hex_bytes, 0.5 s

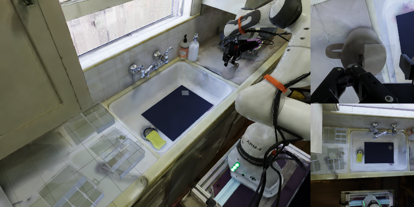R 482 754 1075, -1 100 -1, -87 -1 -49, 61. Camera 868, 0 73 69, 100 0 0

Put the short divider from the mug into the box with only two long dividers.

7F18E862F8957FD7FF4D6
